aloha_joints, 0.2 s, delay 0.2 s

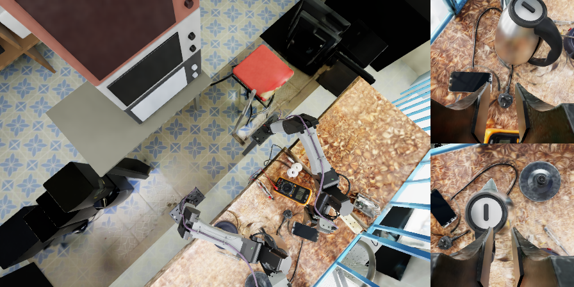R joints 27 99 104 -47 28 27, 431 -176 289, 80 -12 -59, -20 -98 -6, 23. L joints -22 103 95 -24 36 19, 429 56 266, 43 -80 -43, -87 -48 2, 32. Camera 22 -125 1271, -13 13 -98, 68 73 0
[-0.375, 1.791, 1.653, -0.417, 0.623, 0.325, 0.37, 0.468, 1.726, 1.812, -0.824, 0.489, 0.477, 0.27]

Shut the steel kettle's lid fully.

[-0.375, 1.791, 1.653, -0.417, 0.623, 0.325, 0.37, 0.401, 1.504, 1.432, -0.464, 0.241, 0.225, 0.27]
